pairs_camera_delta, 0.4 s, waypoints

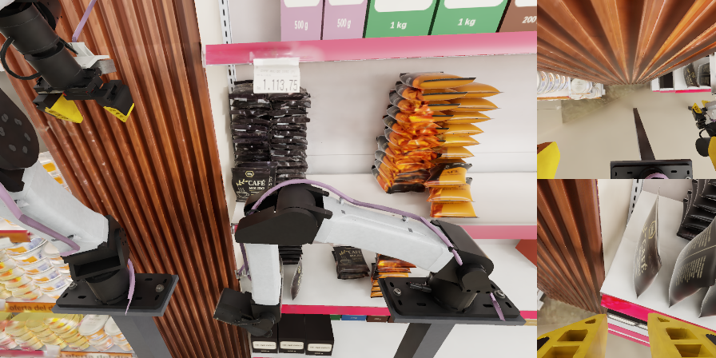R -44 342 697, -12 13 98, 95 -27 15, 26. L -344 -128 474, 5 55 83, 100 -1 -6, 94. Camera 801, -4 -86 -50

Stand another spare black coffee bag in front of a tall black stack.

R: position x=+16 y=-3 z=+5 rotation rx=+3.2 ry=+2.7 rz=-0.7 grip=+1
